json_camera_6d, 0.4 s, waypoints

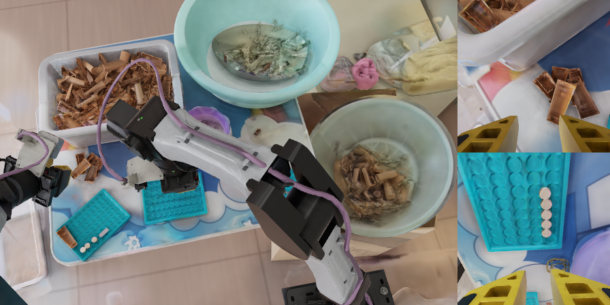R -86 48 819, 12 35 93, -19 -91 36, 18. L -352 30 832, 23 -29 93, 91 41 -10, 31. Camera 857, 0 -38 -92
{"right": {"position": [-0.086, 0.048, 0.819], "rotation": [-0.974, 0.221, 0.038, -0.193, -0.912, 0.363], "gripper": 0.018}, "left": {"position": [-0.352, 0.030, 0.832], "rotation": [0.348, -0.866, -0.360, 0.909, 0.406, -0.097], "gripper": 0.031}}

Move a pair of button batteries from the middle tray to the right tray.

{"right": {"position": [-0.113, 0.052, 0.836], "rotation": [-0.978, 0.204, 0.033, -0.177, -0.909, 0.379], "gripper": 0.018}, "left": {"position": [-0.345, 0.044, 0.835], "rotation": [0.463, -0.807, -0.367, 0.788, 0.564, -0.246], "gripper": 0.031}}
